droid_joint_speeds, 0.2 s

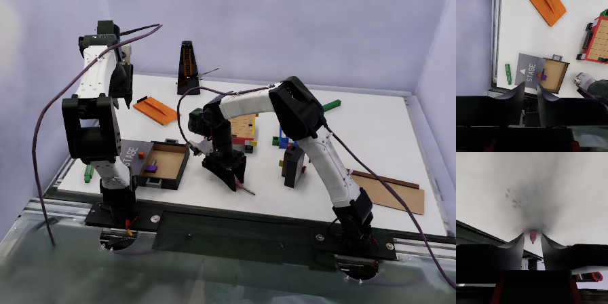R joints 62 130 101 -67 0 0, 175 24 13, -5 -9 -99, 88 -47 0, 37. L joints 14 62 70 -64 2 2, 233 359 225, 56 11 -82, 20 -98 0, 27. Camera -714 -79 863, 77 11 -63, 14 -99 0

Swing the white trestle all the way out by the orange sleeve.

[0.00, -0.03, -0.03, 0.02, 0.00, 0.00, 0.58, 0.00, 0.00, 0.00, 0.00, 0.00, 0.00, 0.71]
